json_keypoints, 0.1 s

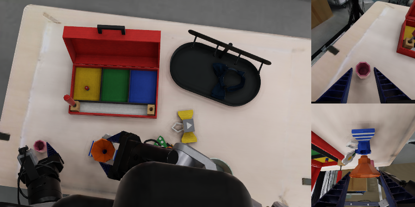R 185 159 107, 10 63 -77, -99 15 0, 66. L 170 367 52, 71 42 -57, 50 -86 -1, 50. Camera 137 10 1222, 18 2 -98, 14 -99 0
{"right": {"points": [172.7, 83.6, 199.4, 226.9, 152.4, 106.9, 142.2, 165.5, 106.7]}, "left": {"points": [85.7, 316.8, 121.0, 187.8, 336.6, 51.8, 152.8, 396.8, 52.4]}}

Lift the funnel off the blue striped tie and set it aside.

{"right": {"points": [176.1, 71.3, 219.0, 210.1, 139.5, 123.6, 165.8, 147.1, 123.8]}, "left": {"points": [81.3, 313.7, 127.8, 183.3, 332.9, 58.1, 147.8, 393.7, 58.4]}}
